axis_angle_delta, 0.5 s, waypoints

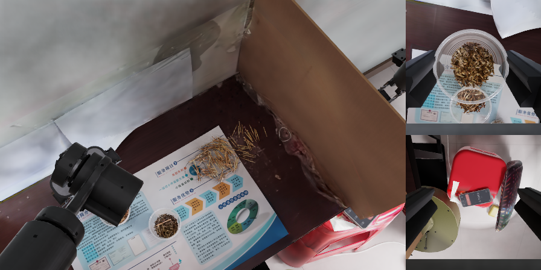R 398 -419 129, 0 1 -100, 0 -100 -1, 78. L 575 196 106, 26 5 -96, 17 -99 0, 60. Camera 266 117 972, 29 -18 -94, -51 -86 0

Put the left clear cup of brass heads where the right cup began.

right position: 0.0 0.0 0.0; rotation: 0.20 -0.49 -0.85 0.1
left position: -2.2 -9.5 -1.0; rotation: 0.01 -0.02 -1.00 5.5; gripper: 6.0
